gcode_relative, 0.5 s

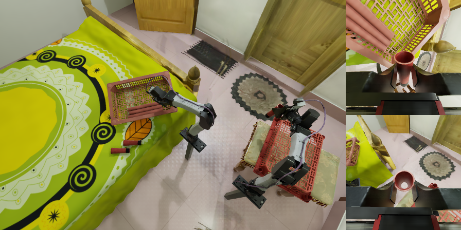R 434 -37 299, 47 85 -24, 85 -50 -14, 39. L 15 550 211, 35 58 -74, 85 13 51, 38. Camera -429 23 1220, 34 35 -87, 72 -70 0

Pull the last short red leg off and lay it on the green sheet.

T1 G91 G1 X-36.1 Y102.4 Z-8.6 A2.6 B-0.7 C17.3 S0.0
T2 G91 G1 X-130.4 Y41.2 Z-32.2 A-9.1 B8.4 C12.1 S0.0
